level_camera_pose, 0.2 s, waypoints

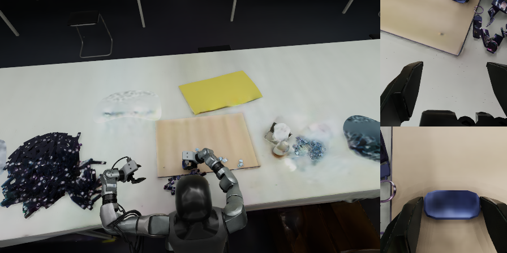R -31 1082 437, -68 74 0, -1 0 100, 55. L -245 981 348, 69 64 34, 45 0 -89, 65. Camera 1099, 0 84 53, 100 0 0
R492771359432574500499500600055 L439745337569564534545500411065

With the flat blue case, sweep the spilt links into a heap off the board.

R493770359433574500500501600047 L439745337569564534545500411066
